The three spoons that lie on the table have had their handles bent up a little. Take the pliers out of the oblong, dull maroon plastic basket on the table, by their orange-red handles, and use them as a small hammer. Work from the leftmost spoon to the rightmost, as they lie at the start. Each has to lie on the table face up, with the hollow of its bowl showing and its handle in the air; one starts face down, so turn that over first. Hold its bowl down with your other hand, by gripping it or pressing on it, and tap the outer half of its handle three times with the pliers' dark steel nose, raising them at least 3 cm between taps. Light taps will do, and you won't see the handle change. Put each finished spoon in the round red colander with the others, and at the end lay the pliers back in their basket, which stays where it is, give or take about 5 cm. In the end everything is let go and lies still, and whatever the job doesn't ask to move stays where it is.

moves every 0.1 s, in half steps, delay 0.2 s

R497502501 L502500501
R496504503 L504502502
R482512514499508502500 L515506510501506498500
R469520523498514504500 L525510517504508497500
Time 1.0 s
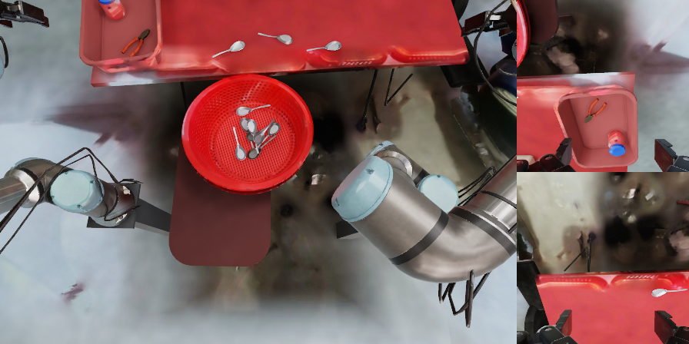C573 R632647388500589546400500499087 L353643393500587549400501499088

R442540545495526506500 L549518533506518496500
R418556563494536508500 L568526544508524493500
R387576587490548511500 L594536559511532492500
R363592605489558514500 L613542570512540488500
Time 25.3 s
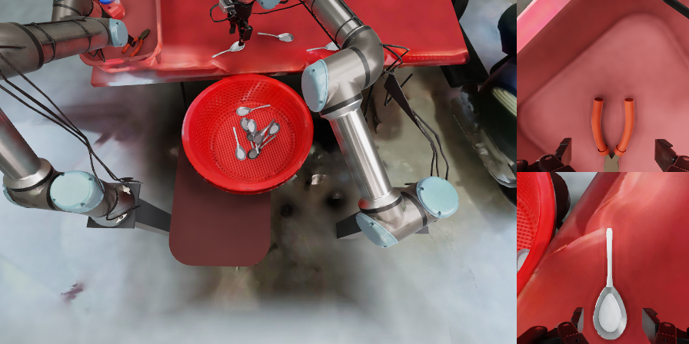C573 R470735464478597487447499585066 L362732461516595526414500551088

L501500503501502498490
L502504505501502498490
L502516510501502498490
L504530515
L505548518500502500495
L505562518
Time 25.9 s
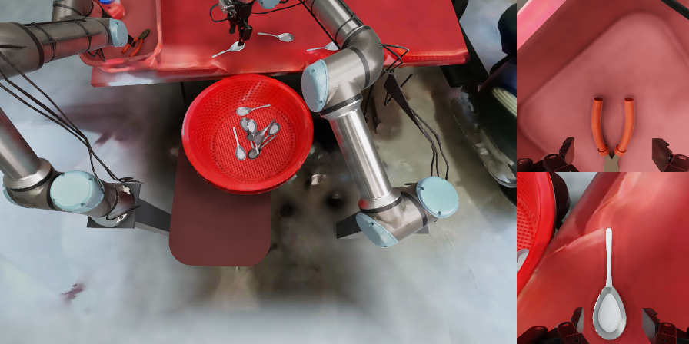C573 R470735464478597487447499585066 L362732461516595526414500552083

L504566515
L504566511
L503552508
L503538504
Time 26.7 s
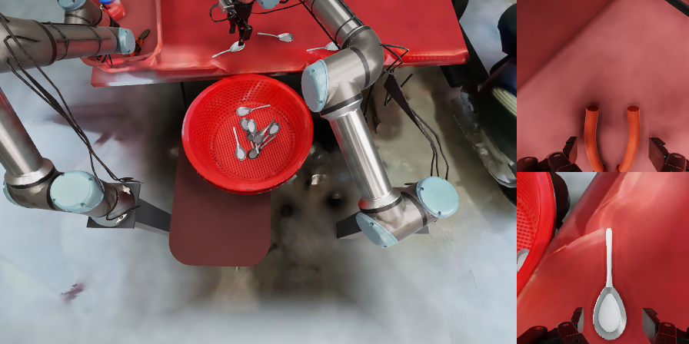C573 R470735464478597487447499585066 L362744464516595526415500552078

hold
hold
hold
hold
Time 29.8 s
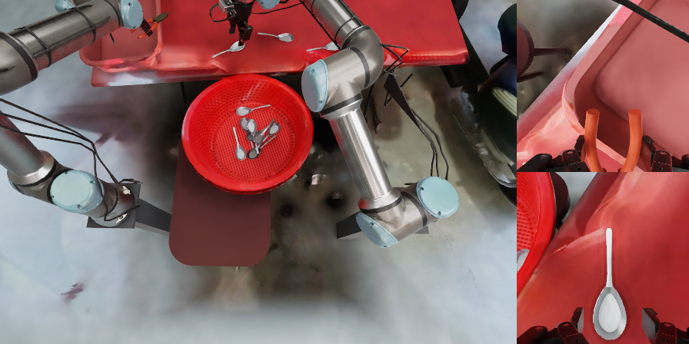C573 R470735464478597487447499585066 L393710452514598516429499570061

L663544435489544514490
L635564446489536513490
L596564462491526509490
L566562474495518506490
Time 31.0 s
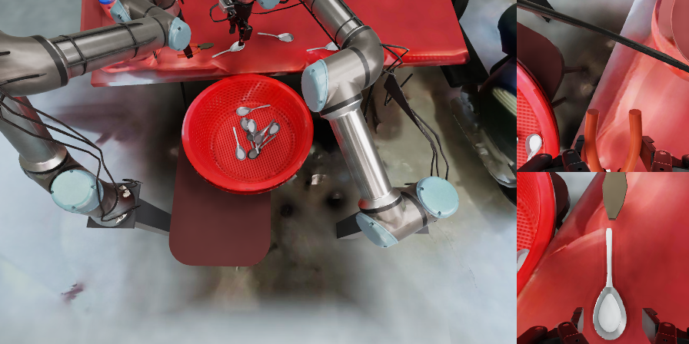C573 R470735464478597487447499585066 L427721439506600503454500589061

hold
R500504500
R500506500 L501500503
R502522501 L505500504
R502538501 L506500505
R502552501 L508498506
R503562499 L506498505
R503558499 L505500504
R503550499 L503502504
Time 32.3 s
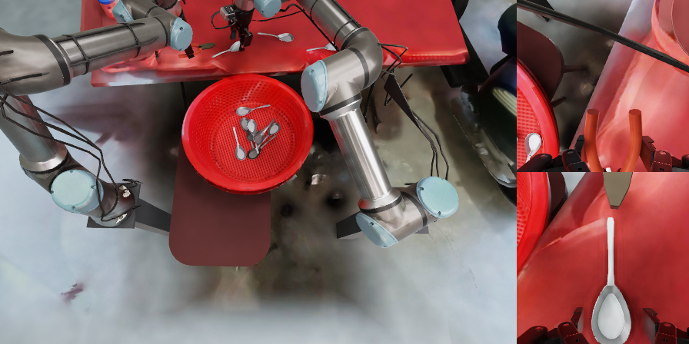C573 R470742464477597487447499585066 L428722440506600503455500589061

R502510501498500499460 L500528500
R502508501 L500522500
R502506501498500499460 L500514500
R502506501500500500460 L500508500
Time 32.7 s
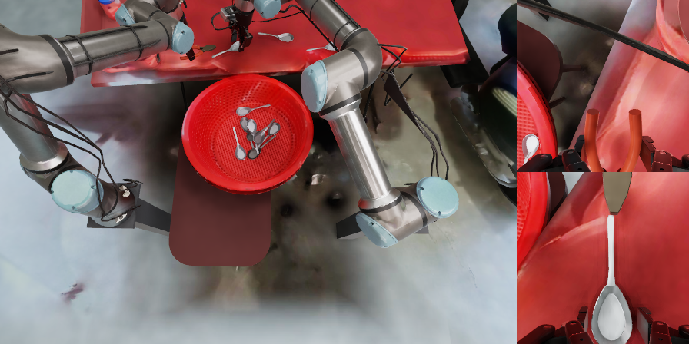C573 R470744464478597487447499585056 L428725440506600503455500589061

R502506501500500500460 L500504500
R502506501500500500460
R503506499
R503506499
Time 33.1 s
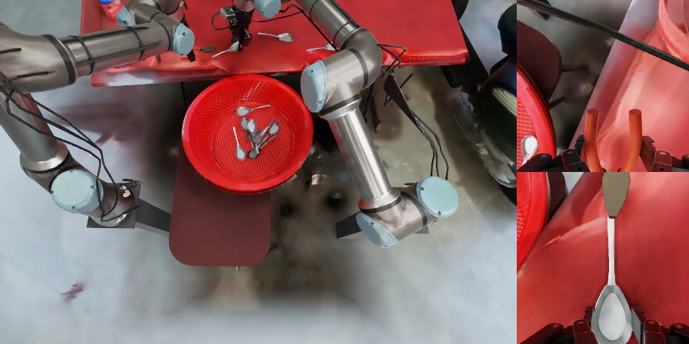C573 R470744464478597487447499585044 L428727440506600503455500589061

R503506499
R503506499
R503506499 L499524502
R503506499 L497548501
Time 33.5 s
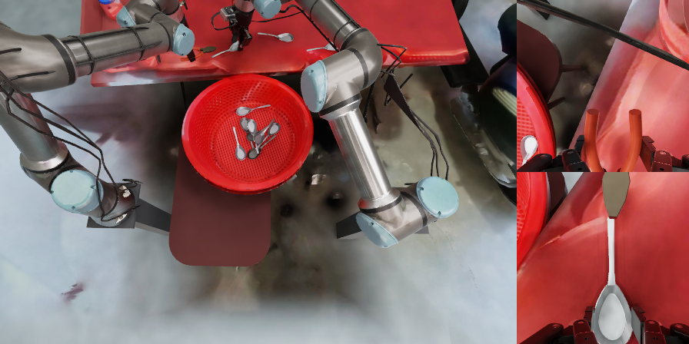C573 R470744464477597487447499585044 L428727440506600503454500589061

R503506499 L497566501
R503506499 L497578501
R503506499 L497562501
R503506499 L498542499
R503506499 L498524499
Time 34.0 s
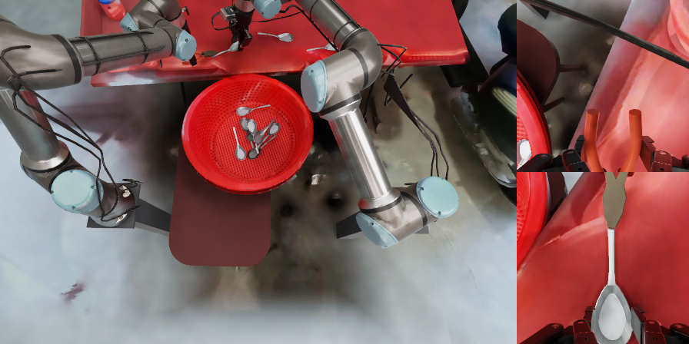C573 R470744464477597487447499585044 L428734440506600503454500589061

R503506499 L498512499
R503506499 L498474499
R503506499 L500440500
R503506499 L500418500
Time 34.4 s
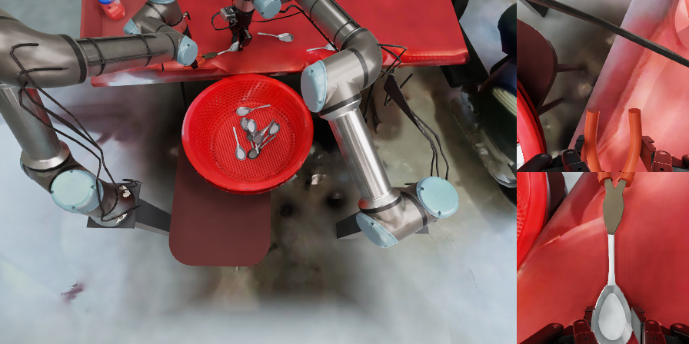C573 R470744464477597487447499585044 L428737440506600503454500589061

R503506499 L501402503
R503506499 L501424503
R503506499 L499446502
R503506499 L499498502
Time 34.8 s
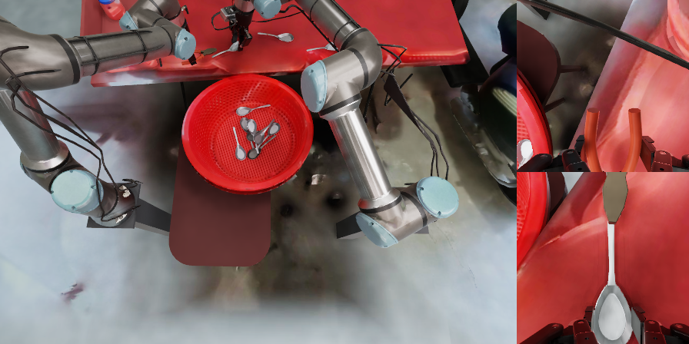C573 R470744464477597487447499585044 L428730440506600503454500589061

R503506499 L499544502
R503506499 L499576502
R503506499 L500598500
R503506499 L500580500
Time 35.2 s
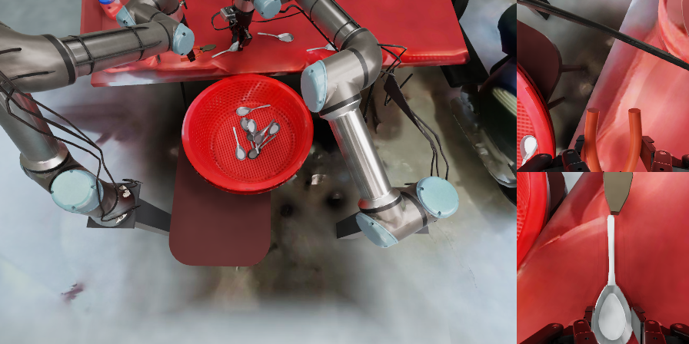C573 R470744464477597487447499585044 L428728440506600503454500589061

R503506499 L500556500
R503506499 L500532500
R503506499 L500516500
R503506499 L498474499
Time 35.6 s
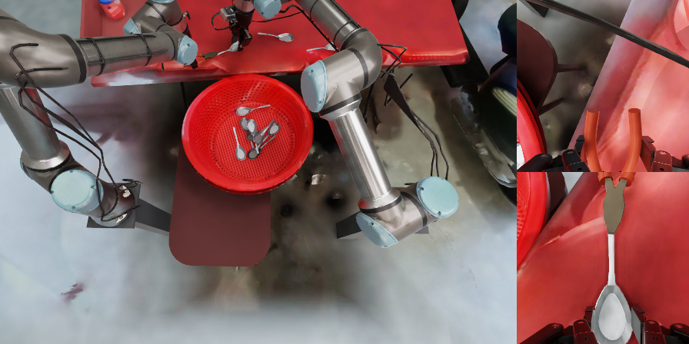C573 R470744464477597487447499585044 L428738440506600503454500589061

R503506499 L498436499
R503506499 L498412499
R503506499 L501392503
R503506499 L502412501
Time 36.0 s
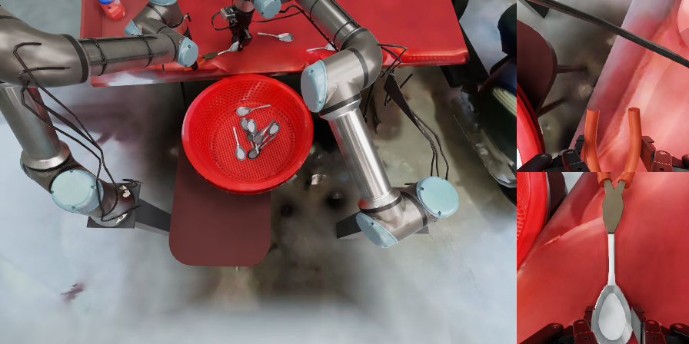C573 R470744464477597487447499585044 L428739440506600503454500589061

R503506499 L500436500
R503506499 L500488500
R503506499 L500534500
R503506499 L502566501
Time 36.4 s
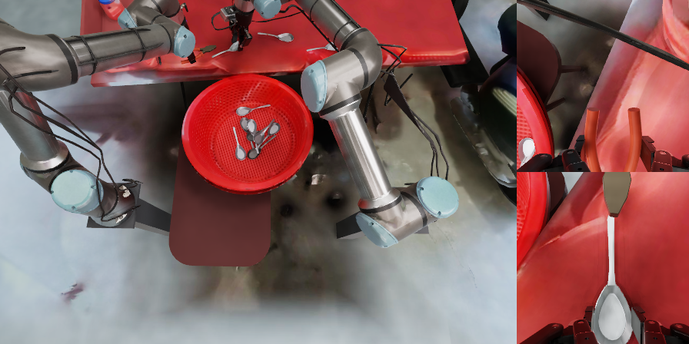C573 R470744464477597487447499585044 L428729440506600503454500589061

R503506499 L500588500
R503506499 L500570500
R503506499 L500546500
R503506499 L500522500
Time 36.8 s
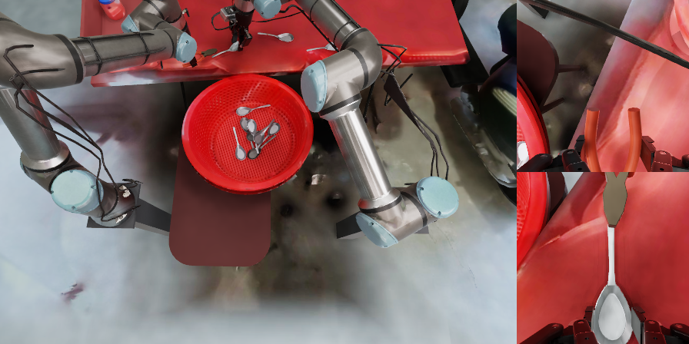C573 R470744464477597487447499585044 L428736440506600503454500589061

R503506499 L500506500
R503506499 L500478500
R503506499 L500454500
R503506499 L500434500
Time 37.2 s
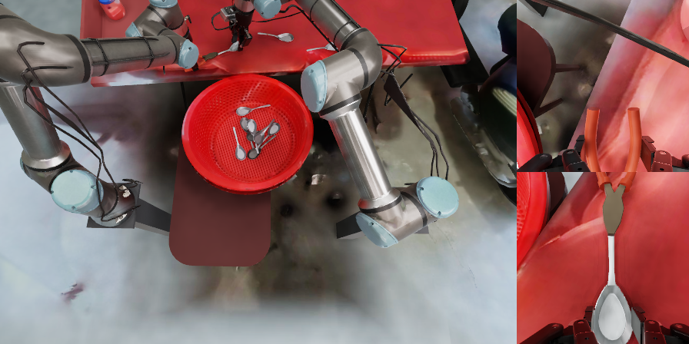C573 R470744464477597487447499585044 L428741440506600503454500589061

R503506499 L501416503
R503506499 L501422503
R503506499 L501432503
R503506499 L501454503
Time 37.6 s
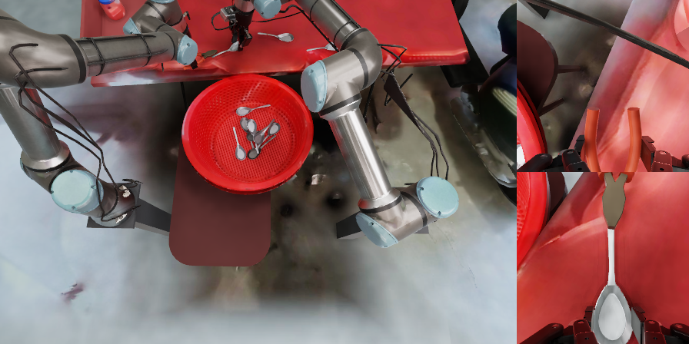C573 R470744464477597487447499585044 L428737440506600503454500589061

R503506499 L501474503
R503506499 L502484501
R503506499 L502488501
R503506499 L502488501
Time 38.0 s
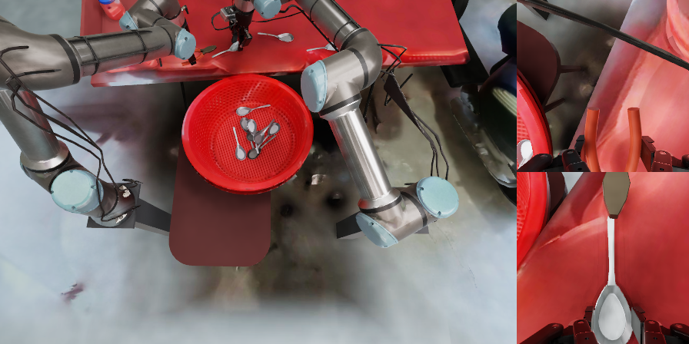C573 R470744464477597487447499585044 L428731440506600503454500589061

R503506499 L502488501
R503506499 L500488500
R503506499 L500488500
R503506499 L500490500
R503506499 L500492500
R503506499 L500494500
R503506499 L499494502
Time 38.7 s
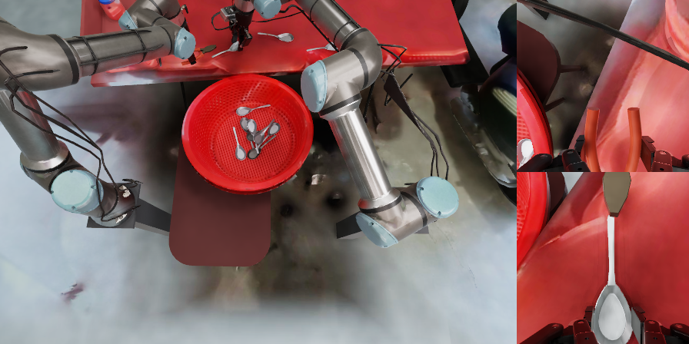C573 R470744464477597487447499585044 L428731440506600503454500589061

R503506499 L501496503
R503506499
R503506499
R503506499
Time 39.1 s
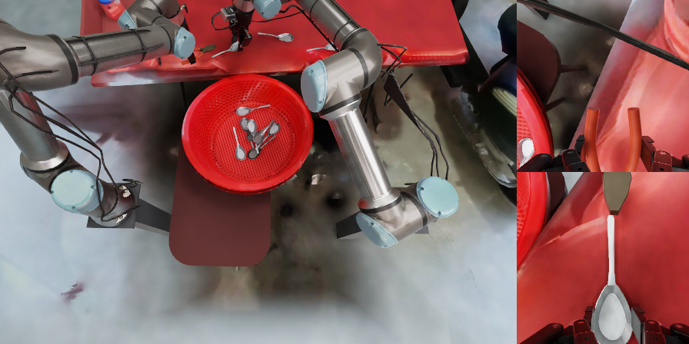C573 R470744464477597487447499585044 L428730440506600503454500589061

R503506499
R503506499
R503502499 L496498498
R503496499 L495494497
R504472497 L484474492
R502448496 L476456486
R499422484 L465434481
R498402472 L456418476
R492412438500494500490 L458422477
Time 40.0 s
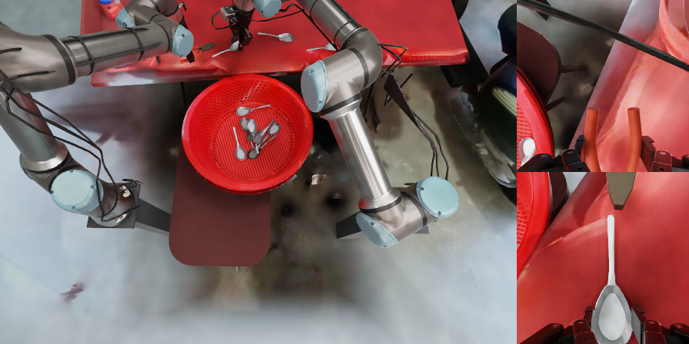C573 R471741463478597486447500585044 L427727439506600503454500589061

R485426406500490500490 L461430479
R480452362500478500490 L472450484
R475472328500466500490 L483468489
R472488297500452500490 L490482493
